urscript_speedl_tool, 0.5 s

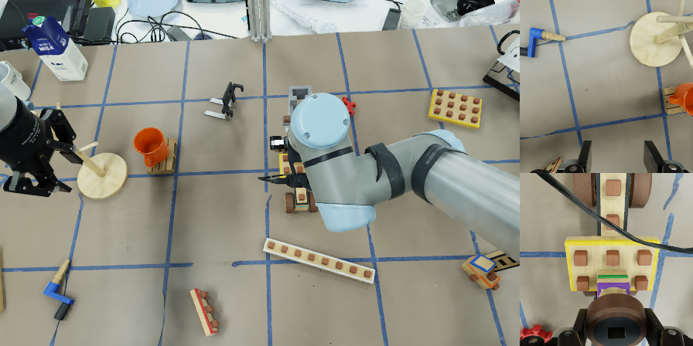R 57 669 370, -2 93 37, -100 -1 -3, 51. L -346 493 233, 0 100 0, 15 0 99, 49. Camera 802, -5 91 42, 100 5 0

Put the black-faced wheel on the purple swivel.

speedl(in_tool([0.004, -0.001, 0.011, 0.00, -0.01, 0.00]), a=5) # right
rq_move(222) # right
speedl(in_tool([0.000, 0.000, 0.000, 0.00, 0.00, 0.00]), a=5) # left
rq_move(112) # left
